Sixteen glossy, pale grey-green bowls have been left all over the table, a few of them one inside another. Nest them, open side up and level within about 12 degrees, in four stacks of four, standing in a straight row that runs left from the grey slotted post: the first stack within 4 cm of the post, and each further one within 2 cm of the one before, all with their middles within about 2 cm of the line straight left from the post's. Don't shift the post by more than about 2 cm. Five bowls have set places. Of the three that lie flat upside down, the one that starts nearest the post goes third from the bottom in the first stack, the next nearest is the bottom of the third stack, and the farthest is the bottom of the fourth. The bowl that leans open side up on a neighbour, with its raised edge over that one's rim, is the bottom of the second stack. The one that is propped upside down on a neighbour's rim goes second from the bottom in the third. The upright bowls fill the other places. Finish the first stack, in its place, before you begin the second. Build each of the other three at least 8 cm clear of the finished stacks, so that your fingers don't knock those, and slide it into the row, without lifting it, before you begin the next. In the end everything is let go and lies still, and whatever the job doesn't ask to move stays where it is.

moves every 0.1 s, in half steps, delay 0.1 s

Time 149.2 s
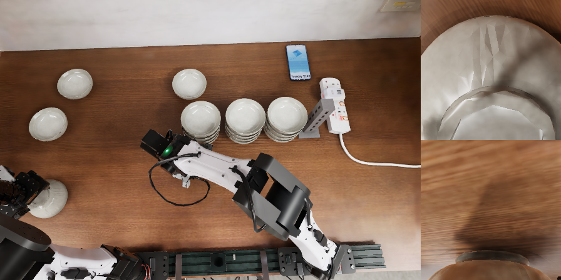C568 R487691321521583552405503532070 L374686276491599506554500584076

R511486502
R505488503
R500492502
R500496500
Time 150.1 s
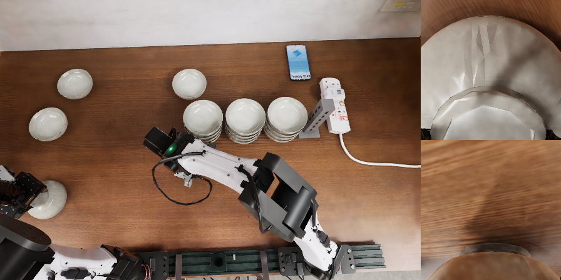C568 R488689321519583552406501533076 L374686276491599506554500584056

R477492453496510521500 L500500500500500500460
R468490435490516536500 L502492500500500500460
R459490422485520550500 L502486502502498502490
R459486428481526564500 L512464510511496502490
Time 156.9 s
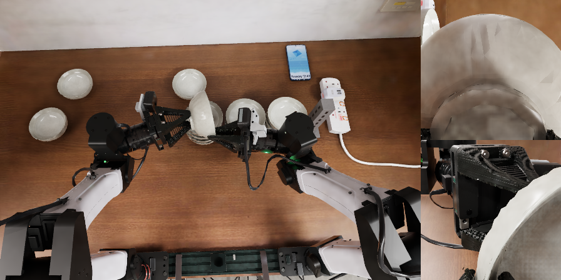C568 R498639309401498511511502599010 L488637317593502536500400504057

R502502500500500500491
R502502500498500500491
hold
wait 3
L500500498500500500514
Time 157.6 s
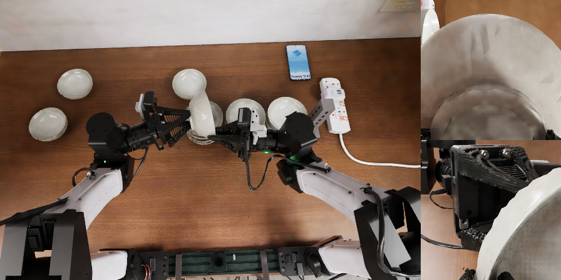C568 R498639309401498511511502599010 L488637317593502536500400504057

L500500498500500500509
L489500498498500500507
L481504497
L457510500490492500500
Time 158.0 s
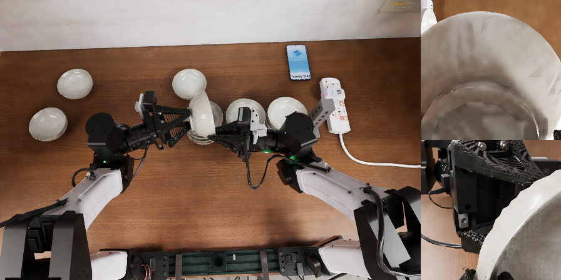C568 R498639309401498511511504599010 L488637316593501535500400503065

L432516504486482501500
R494504499508500497491 L401524516476468500500
R488506500511500496491 L384538523468460502500
R466508504525502489491 L374548535460450503500
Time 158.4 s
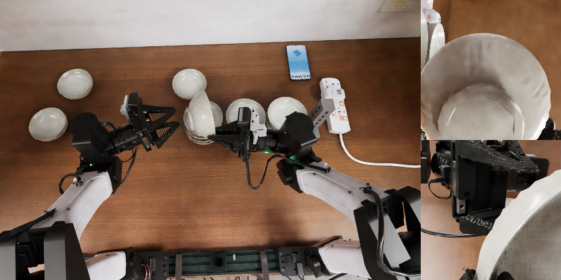C568 R498640309401499511511503599010 L475639318588507547498401517065

R444508506536502483491 L370548548461442507500
R417508513554502474491 L365540565464436515500
R402504520572504469491 L359538572463432519500
R396514521582502459491 L353544575459430522500
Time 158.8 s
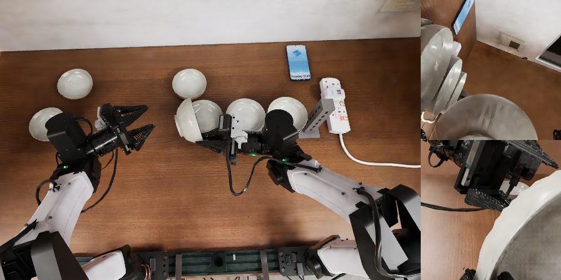C568 R486645307401512508507490599010 L456646325571524566493409541065

R396524523584500450491 L349554576453430523500
R407534525583494442491 L345568577445430524500
R416536528580488437491 L341574574441430525500
R428540529574482436491 L338574570442432529500
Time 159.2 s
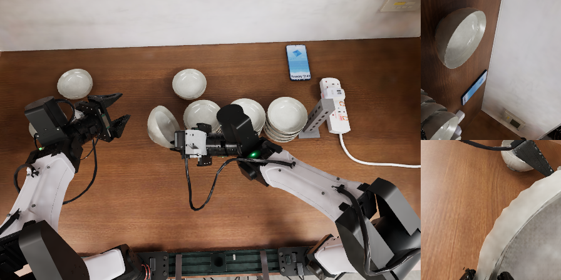C568 R471656306410543509492464593010 L436652337545550574486422561065

R434540530569476435491 L333576567440432529500
R444540528563470434491 L334578561436434530500
R448540528559466432491 L333578555436434530500
R452536527553462435491 L340574547438440529500
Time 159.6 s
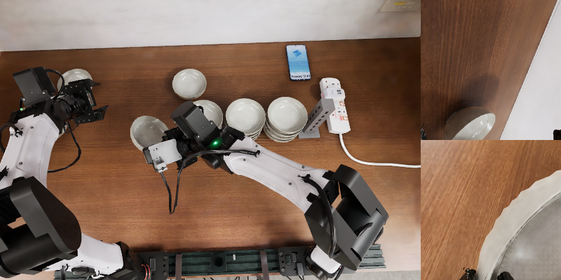C568 R462667307433574509460454579010 L415660349517576562477442578065

R454536527549460436491 L349570540442444529500
R460530526542462442491 L369562530450454525500
R466526524537464448491 L386558519457460522500
R474514523532472462491 L412550508467470518500
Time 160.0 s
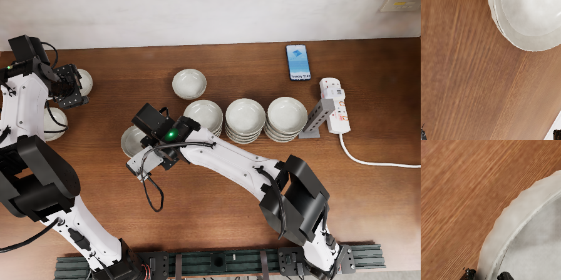C568 R456676308462592510430464562010 L399667357497591541467460585065

R479506520526478473491 L429544501474476515500
R486496515518484485491 L448540491481480509500
R490490512513490494491 L461538487485484505500
R493488507508494499491 L470538481486488502500
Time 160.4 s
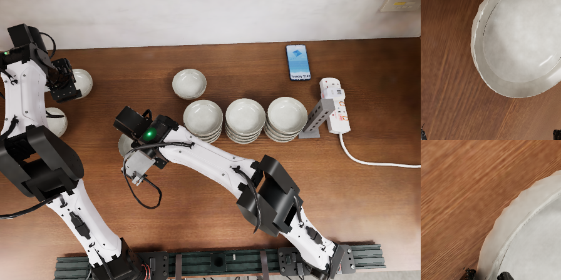C568 R454678310471595515422468553010 L393667359489593536464463586065

R492488503506494499491 L474540482488488500500
R492488501504496499491 L476542482488490500500
R492488499 L476542482488490500500
R494492499 L479536484490492500500
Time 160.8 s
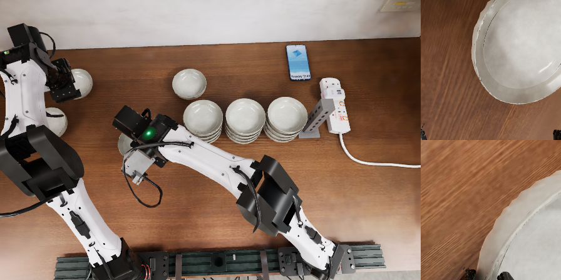C568 R454677311471594516421467552010 L391669358488593534462465586065

R495498497 L485524486492494499500
L495508493
hold
L500498502
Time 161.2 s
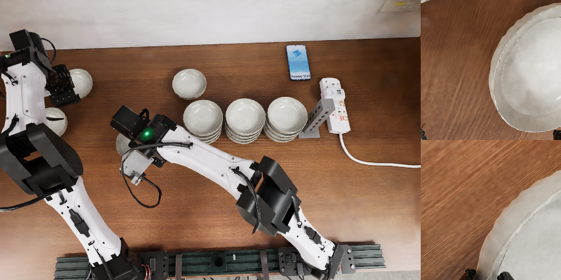C568 R453677310471594516420467550010 L389673356487595529460468586065

L500498502
L502498502
hold
R500514500498498498491 L497516509500500500481
R500530500496496499491 L495534515500500500481
R502546498493494497491 L491552520500500500491
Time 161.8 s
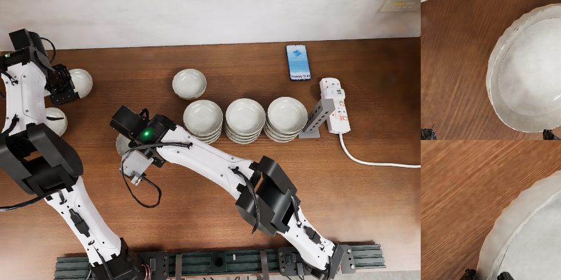C568 R453678310472595516420468550010 L389674357487595530460468586047

R502552498491494497491 L490560524
R504550499493494497491 L489558520
R506546497494496499491 L491554518
R507532495494498499491 L492538514
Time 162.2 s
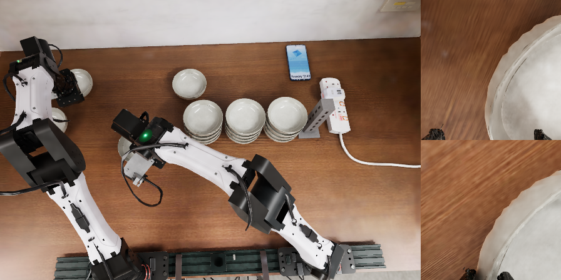C568 R452684310473595515418469548010 L388684360488595529460468586047

R509524494492500499491 L494526509
R509520494492500499491 L495516505
R509520494494500499491 L497510505
R509518494494500499491 L496506503
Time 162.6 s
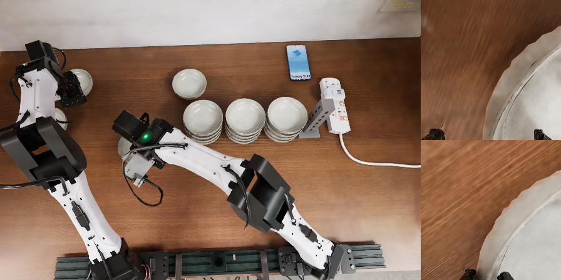C568 R452684310473595515418469548010 L387687361488595529460468586047

R509520494494500499491 L496504503
R505514495 L496502503
R504508497 L496502503
hold
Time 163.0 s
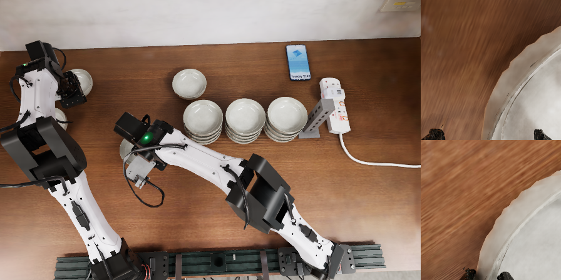C568 R452686309473595513417470548010 L387687362487595530460468586047

R504504501
R504502501 L500504498
R506502499 L500504498
R504502499 L500504498
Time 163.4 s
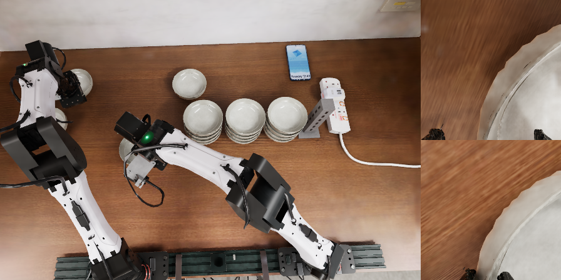C568 R452686309472595512418470548010 L387687362487594530460467586047

R504502499 L500504498
R504502499
R504502499
R504502499
R504502499
R504502499500500498540 L502500500500500500460
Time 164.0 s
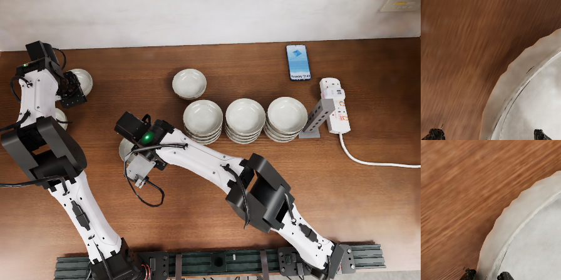C568 R452686309472595512418470548010 L387688362487595530460468586047

R504502499500500498540 L502500500500500500460
R500496502500500500529 L502500498500500500477
R496492503 L502500498500500500491
R496478503 L504494497500502500492
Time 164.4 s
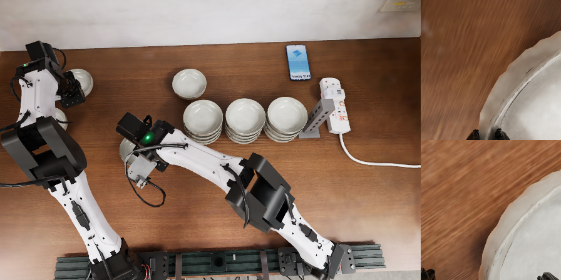C568 R453688309473596512417471549052 L387688362487595530460467586009

R496466503500502502500 L504488497500502500492
R500436512499512508500 L514468485500504500492
R500406524499520514500 L524448475500506500492
R511380541493538519500 L546422451500512500492
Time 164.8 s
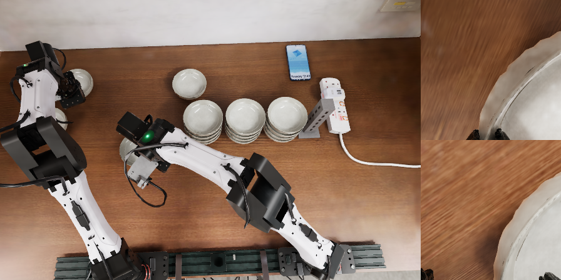C568 R457686309478597509418476552052 L387688360488595529460469586009

R516352552493550528500 L564396438502516500492
R522348563490566534500 L588376423509522503492
R528354566486576537500 L603364418513526504492
R532376565482582536500 L624378410515530503492
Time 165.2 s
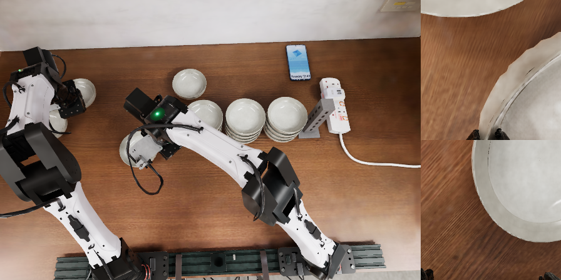C568 R464671318474596510439476575052 L397678344490597524464474590009

R534396563480584534500 L632398407514532501492
R533410559477584533500 L634428396512530500492
R533416557477584533500 L631446393510530498492
R530422555475586533500 L629462393510528498492
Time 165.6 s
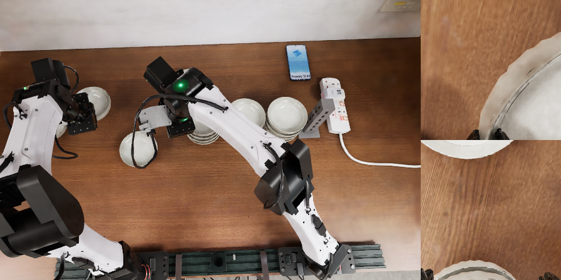C568 R473663329469595511478482596052 L417667326493596527477472593009

R530432555475586531500 L627472394510528498492
R528444554473586531500 L613482406510524498492
R526460554473586529500 L599490417510520498492
R526480552469586528500 L574496440510514498492
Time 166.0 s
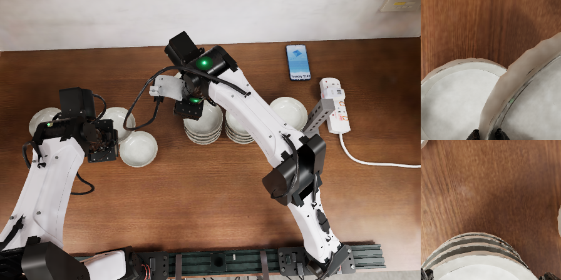C568 R482657339464592515523494597052 L435666308498596529491471595009

R524492553466584526500 L557498453508508499492
R523506551464584527500 L533492478508504499492
R521512551464584525500 L517488491508502499492
R519514549464584525500 L510486498508500501492
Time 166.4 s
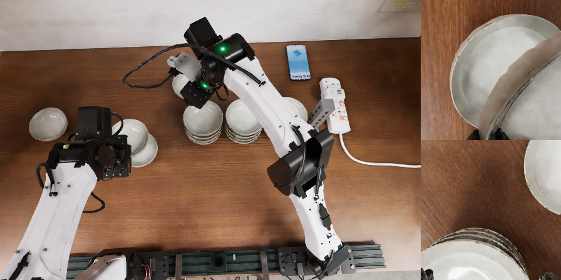C568 R489658347461591516561512578052 L441667302499595530494470595009

R515516550466584526500 L510488498508500501492
R515520548464586527500 L508486501508500501492
R513522548466586526500 L508486501506502499492
R511530547464586525500 L506488501
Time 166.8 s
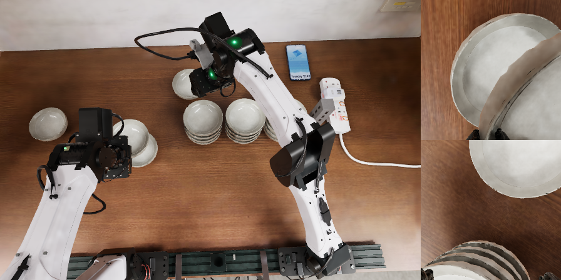C568 R494662353460590518585530543052 L442667302499595531494469595009

R508534545464584525500 L506492501
R506534544464584527500 L504496501
R506528544466584526500 L504496499
R504526536468576524500 L502498500
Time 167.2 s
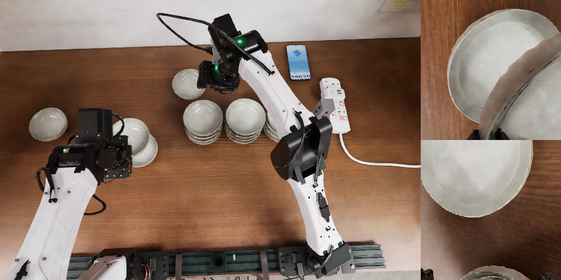C568 R497668359459589520591542499052 L442666302499595532494468594009

R503532530469568520500
R498530525477554516500
R496520523482544513500
R493506516490528510500
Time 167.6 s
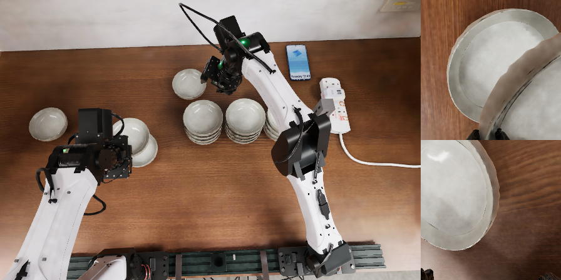C568 R499672362459589520583546467052 L442666302499595533494467594009

R492504512495516507500
R492498512499508506500
R492494510503506506500
R492494512503504506500
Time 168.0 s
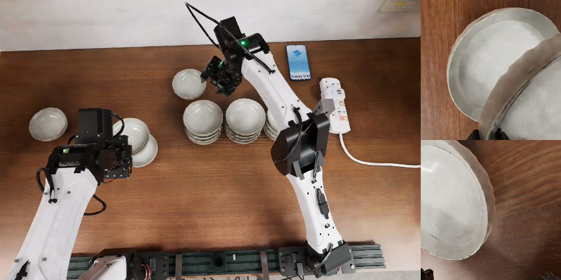C568 R498674362459589519580546460052 L442666302499595533494468594009

R496496509
R497494505
R497494505
R497494505
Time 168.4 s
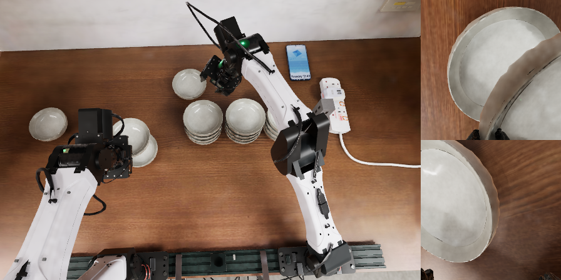C568 R498674363458588520578547459052 L442666302500595532494468594009

R499496504
R499496504
R491512508502500500494 L502516502502498500492
R486530513502500500494 L504532499502496502492
R480552516 L505554495500492500492
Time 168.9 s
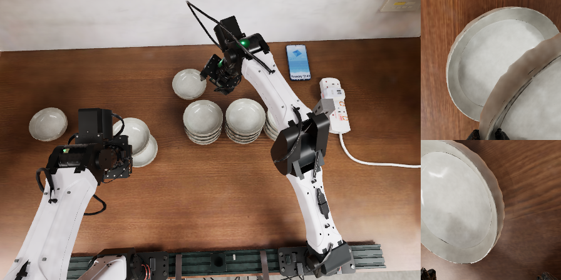C568 R497673364457587522578549460046 L443667304500594535494466594009

R478570512 L506566487496490501492
R477572510 L500566488494490503492
R477562510 L498566488494492503492
R479544506 L494558489492494503492
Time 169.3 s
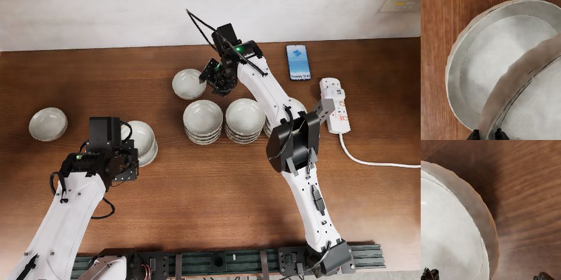C568 R496685367457588521577548458046 L444674303500593536491464593009

R478530502 L494552487492494503492
R483518497 L494536489493496505492
R485510497 L494528489493498505492
R489508494 L494522491495498505492
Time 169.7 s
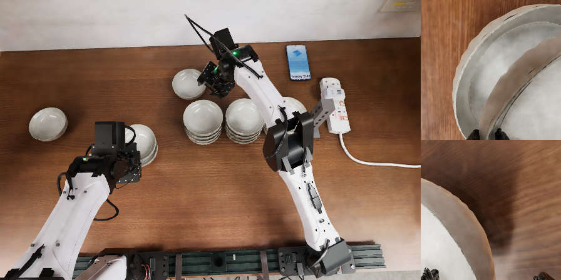C568 R494687368457588521577548458046 L445678303499594535490465593009

R489508494 L492522491494498503492
R488510492 L494522491494498503492
R491510494 L494522491494498503492
R491510494 L494518491494498503492
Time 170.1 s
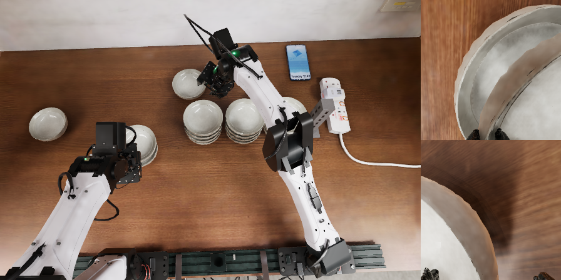C568 R493687368457588521577548459046 L444680302499594534490466594009

R495508497 L495510495
R500506500 L496504499
L498502500
R504498501
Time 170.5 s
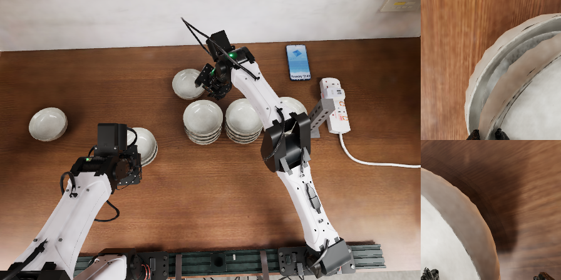C568 R492689367457588520578548459046 L444681302498595533490467594009

R502496502
R502498502
hold
R502496500500500500460 L500498500500500500540
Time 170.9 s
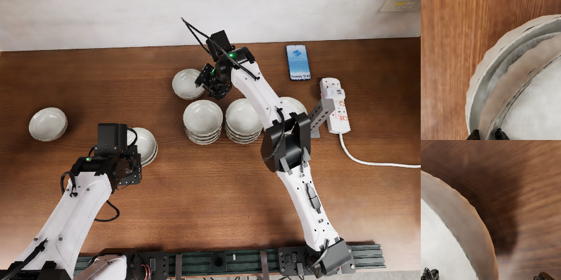C568 R493689367457588521578547459046 L444681302498595532490468594009

R502496500500500500460 L500498500500500500540
R502496500500500500478 L500498500500500500530
R500496500500500500490 L500498500500500500505
R502490498500500502491 L500496500
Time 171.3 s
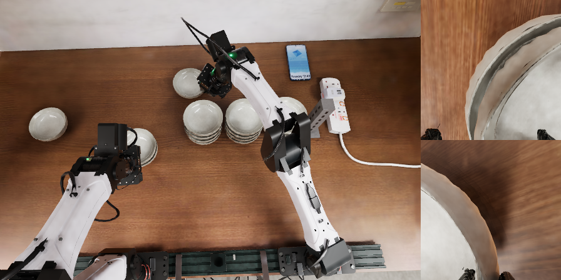C568 R493689367458588521578547459011 L444681302498595532490467594052

R501482496500498502491 L500494500
R504456487502498502491 L500484498
R505430481505498503491 L500474498
R506386466509498506491 L498458500
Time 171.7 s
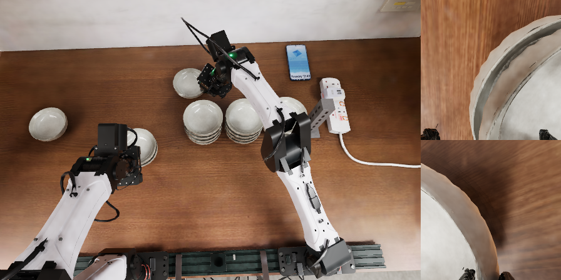C568 R493689366458589520578546458010 L444681300498596529490471595052

R503344463514498510491 L498438511508498501500
R490300457521498514491 L481428520510494500500
R481284451523498516491 L465428523510490500500
R464304433517502513491 L434434530508484501500
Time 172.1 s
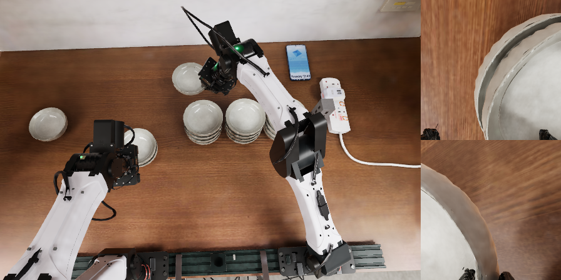C568 R493667361455586525577551462010 L442674300497596529488470595052

R452330425510504512491 L411440534508480501500
R427370422506508511491 L382454546506476501500
R410390421506510509491 L369472548502474500500
R401424414501516508491 L359488550502472498500
